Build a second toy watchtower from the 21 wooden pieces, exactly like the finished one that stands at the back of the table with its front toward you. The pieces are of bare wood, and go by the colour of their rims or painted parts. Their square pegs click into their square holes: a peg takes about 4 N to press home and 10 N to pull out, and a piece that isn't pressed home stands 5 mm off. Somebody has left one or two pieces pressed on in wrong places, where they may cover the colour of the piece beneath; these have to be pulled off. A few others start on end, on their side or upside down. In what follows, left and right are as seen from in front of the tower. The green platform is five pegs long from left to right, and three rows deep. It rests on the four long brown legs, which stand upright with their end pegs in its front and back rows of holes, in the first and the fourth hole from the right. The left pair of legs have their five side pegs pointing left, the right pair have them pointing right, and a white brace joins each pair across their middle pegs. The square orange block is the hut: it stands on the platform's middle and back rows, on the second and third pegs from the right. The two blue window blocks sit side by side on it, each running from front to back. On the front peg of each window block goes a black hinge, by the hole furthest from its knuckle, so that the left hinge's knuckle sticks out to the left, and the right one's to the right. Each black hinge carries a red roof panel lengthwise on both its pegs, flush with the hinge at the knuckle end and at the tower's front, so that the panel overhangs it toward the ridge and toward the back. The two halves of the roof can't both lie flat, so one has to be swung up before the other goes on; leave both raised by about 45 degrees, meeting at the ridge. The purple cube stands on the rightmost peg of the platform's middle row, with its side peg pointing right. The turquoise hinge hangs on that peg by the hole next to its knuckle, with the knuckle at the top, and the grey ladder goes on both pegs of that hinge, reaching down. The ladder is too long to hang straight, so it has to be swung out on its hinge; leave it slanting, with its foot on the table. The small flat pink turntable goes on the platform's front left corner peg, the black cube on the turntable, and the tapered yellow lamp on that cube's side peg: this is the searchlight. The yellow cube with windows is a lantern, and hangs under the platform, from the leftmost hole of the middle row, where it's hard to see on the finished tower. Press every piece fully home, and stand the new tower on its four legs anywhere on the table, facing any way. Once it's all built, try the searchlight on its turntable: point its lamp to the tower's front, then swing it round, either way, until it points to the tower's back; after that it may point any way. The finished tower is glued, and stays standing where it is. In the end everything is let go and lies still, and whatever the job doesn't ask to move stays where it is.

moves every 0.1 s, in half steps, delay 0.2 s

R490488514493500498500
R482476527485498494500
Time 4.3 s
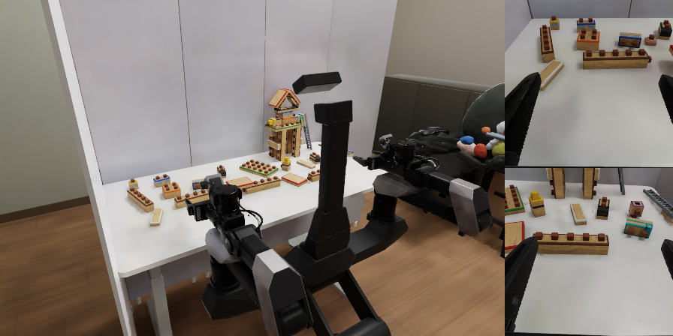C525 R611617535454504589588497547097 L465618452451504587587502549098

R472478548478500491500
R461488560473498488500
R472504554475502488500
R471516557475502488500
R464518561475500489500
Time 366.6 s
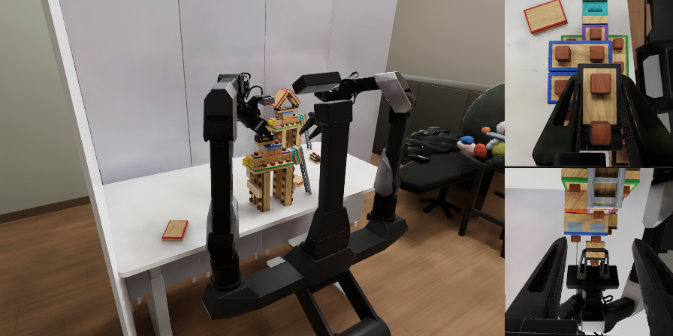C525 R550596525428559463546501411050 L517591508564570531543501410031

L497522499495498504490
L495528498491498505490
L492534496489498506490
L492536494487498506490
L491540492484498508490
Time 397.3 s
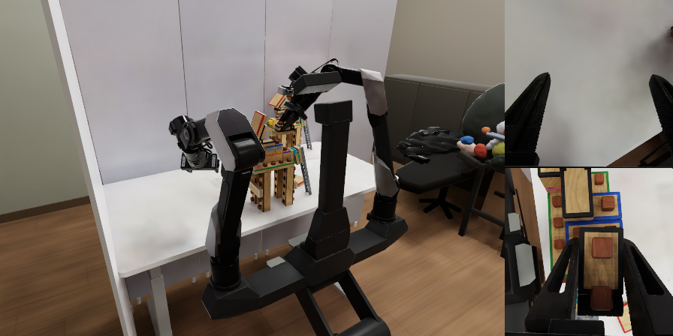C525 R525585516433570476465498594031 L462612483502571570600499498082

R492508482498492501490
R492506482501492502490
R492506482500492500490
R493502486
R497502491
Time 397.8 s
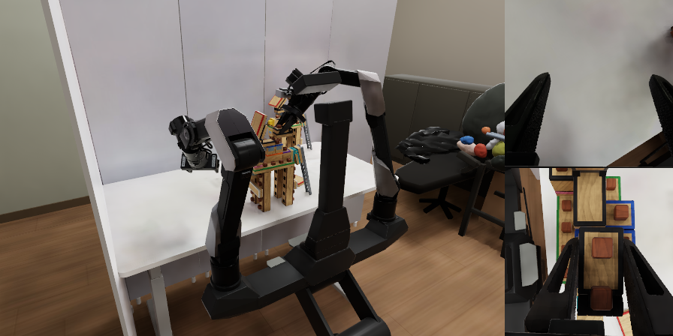C525 R524587512435571472460499592031 L462612483502571570600499498082

R500500494
R501498496
R500498494
R500498494
R501498496
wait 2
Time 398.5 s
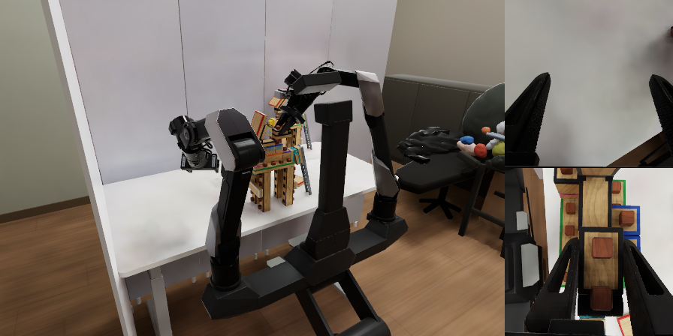C525 R523588511436571471458500591031 L462612483502571570600499498082

hold
R499502498
R498506494
R499504496
hold
R500502500
R501508502
R503508501
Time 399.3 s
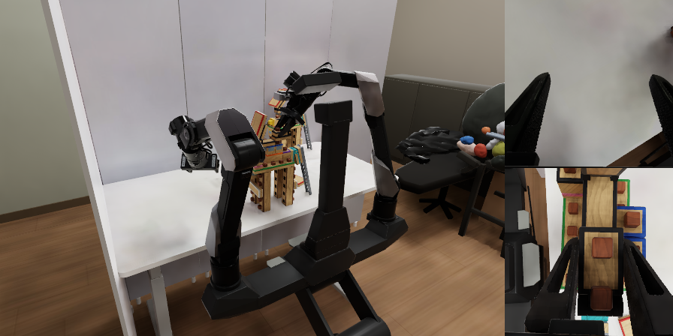C525 R523589510436571470457500590031 L462612483502571570600499498082

R503506501
hold
hold
hold
hold
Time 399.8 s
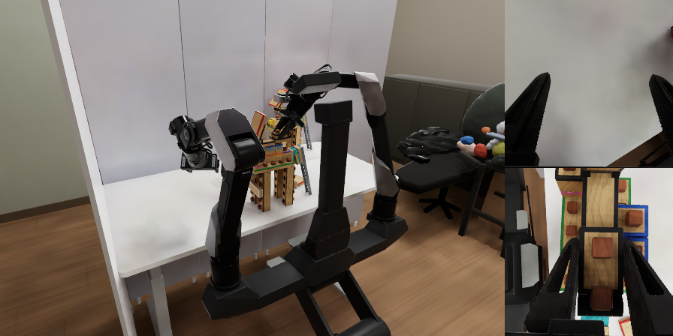C525 R523591510436571470457500590031 L462612483502571570600499498082

R501508502499502498490
R501518502500500494490
R503522501499500492490
R503524501499500492490
R505534502499500490490
R510542503499502485490
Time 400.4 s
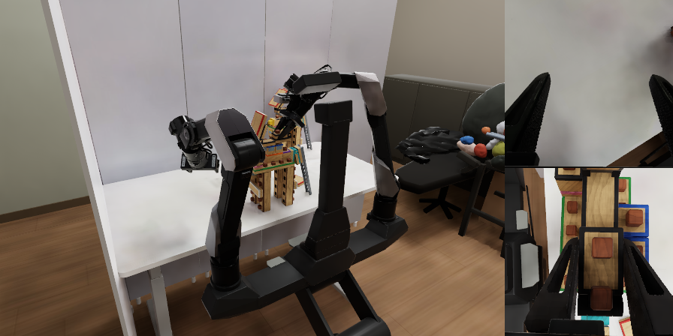C525 R523591510436571470457500591031 L462612483502571570600499498082

R511546502499502484490
R511548502498502482490
R511546502500502481490
R511546502500500481490
R507532502500500487490
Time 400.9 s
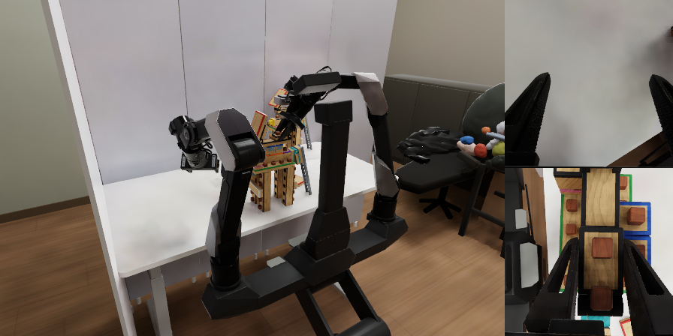C525 R523593510436571470458500591031 L462612483502571570600499498082

R502518499499500492490
R499506498499498498490
R497492499499498503490
R497492499
R498492501
R498496501
R498496501
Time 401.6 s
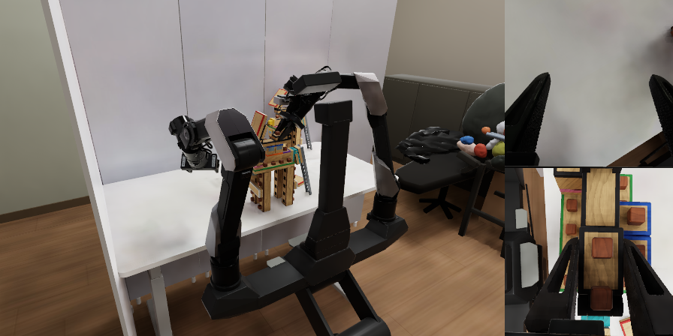C525 R523592510436571470457500591031 L462612483502571570600499498082

R498496501
R498496501
R498496501
hold
hold
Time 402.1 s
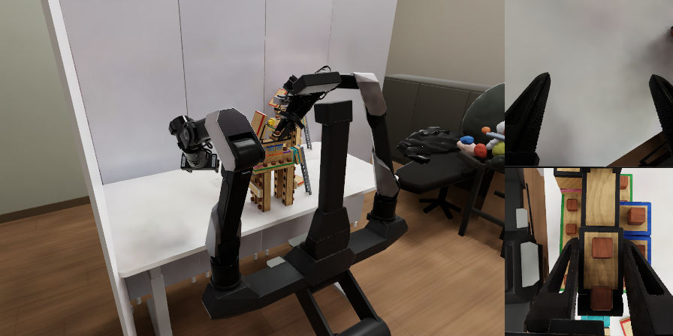C525 R523592510437571470457500590031 L462612483502571570600499498082

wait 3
R501500497
R501502496
R501502496501500502521
R501502497501500502521
R502502499500500500518
R502508499
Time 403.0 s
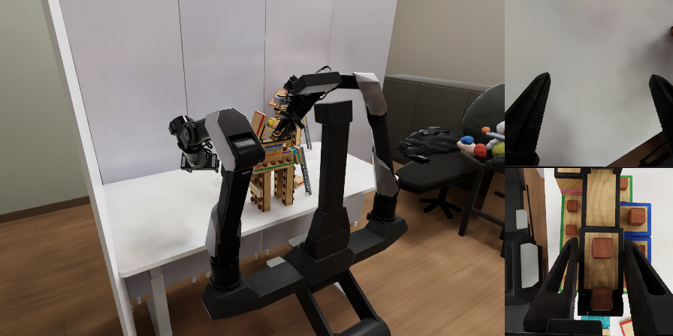C525 R522592510436570470457500590040 L462612483502571570600499498082

R501510502
R501512502
R500510500
R500508500
hold
R515476507
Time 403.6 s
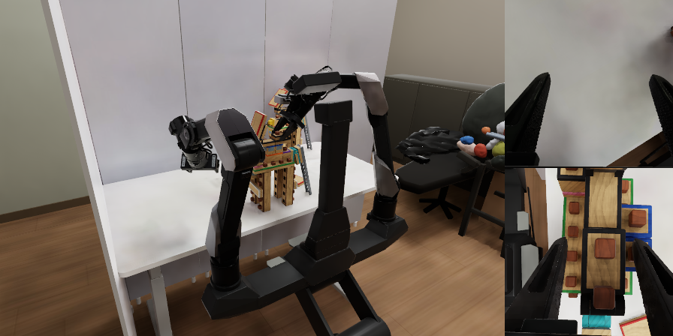C525 R523592509435570469457500590050 L462612483502571570600499498082

R530448515
R534442537501508504509
R534452556502516506509
R535482571501522504526
R531496578501526504522
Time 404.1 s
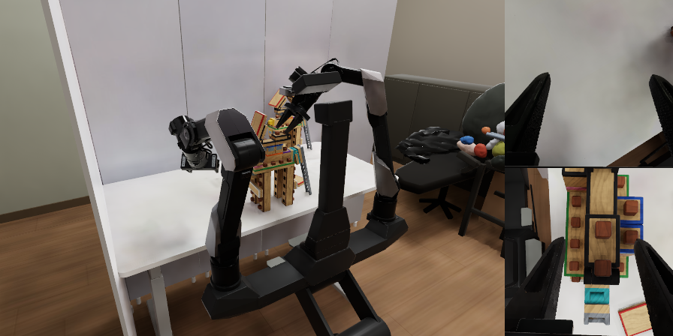C525 R528585513436571471458500591055 L462612483502571570600499498082

R530504574501528504513
R530506574502530506518
R530508576502530506516
R530506568501528504510
R530512568501530504500
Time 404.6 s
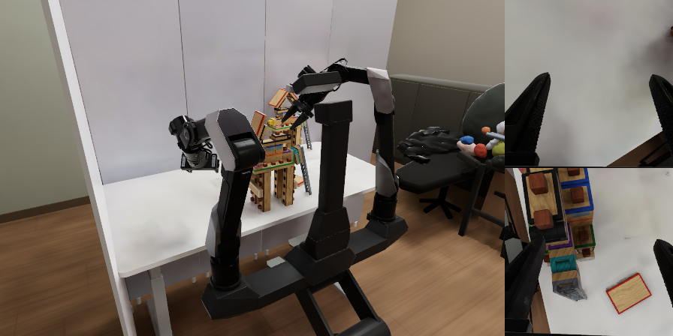C525 R534586528430569484477499597089 L462612483502571570600499498082

R530520570502532506500
R526518557501526504500
R526522552501528504500
R526530557502534506500
R522526541501524502500
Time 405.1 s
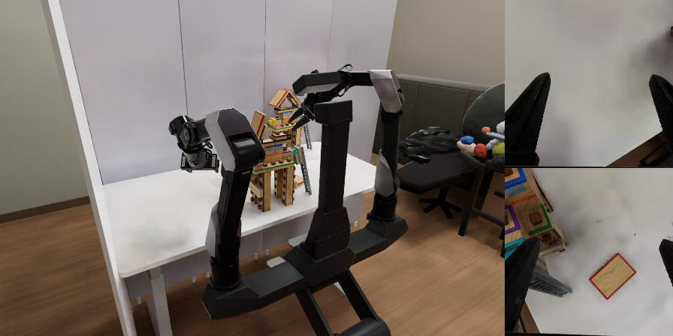C525 R539591543426567501500498600094 L462612483502571570600499498082

R521532535501524504500
R518542540502532506500
R519538525501524502500
R515542518501522502500
R512550521502530506500
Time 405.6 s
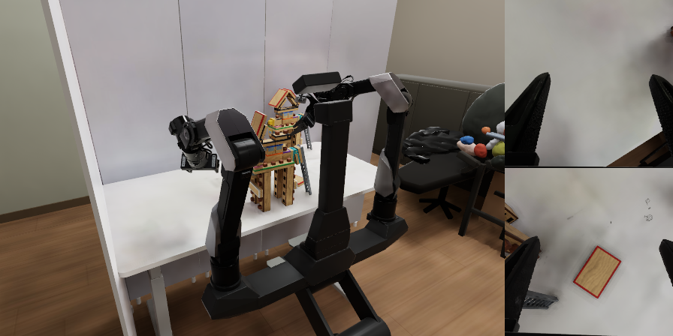C525 R543600553427566519523498597094 L462612483502571570600499498082

R512548511501520502500
R510554503501518502500
R504556507502526506500
R506560498501520502500
R502562493500518500500
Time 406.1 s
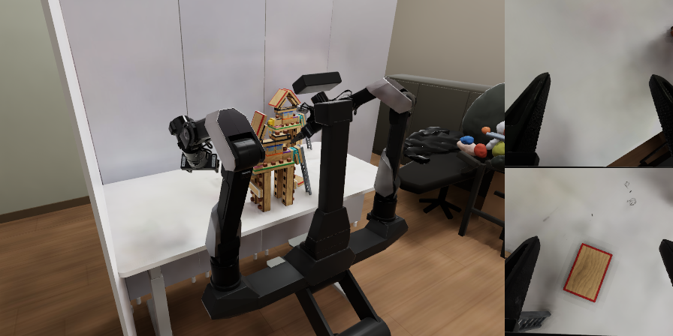C525 R545611558431562536545498589094 L462612483502571570600499498082

R501566496499522503500
R501572491498520501500
R499550490497510499500
R497540491499506498500
R499534496500510500500
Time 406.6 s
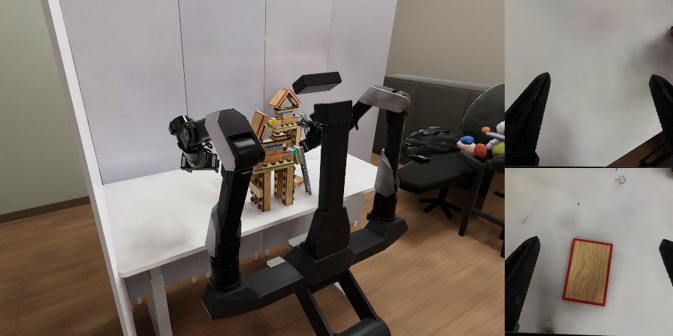C525 R546624558437561549561499579094 L462612483502571570600499498082

R500540494497510499500
R500536494499508498500
R498528494500506500500
R498524494499504498500
R499522496499504498500
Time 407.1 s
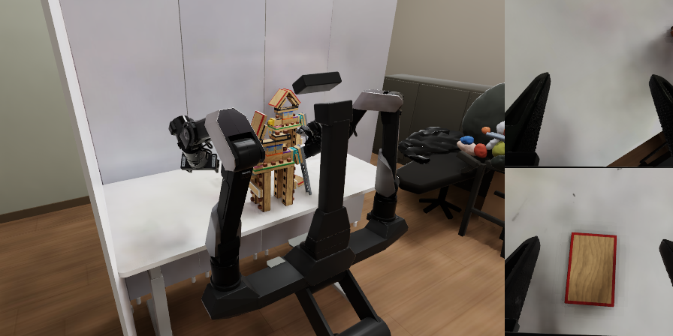C525 R546631557441560554567500574094 L462612483502571570600499498082

R499520498498504501500
R499522498498504501500
R499518498500504500500
R499512498
R499506498
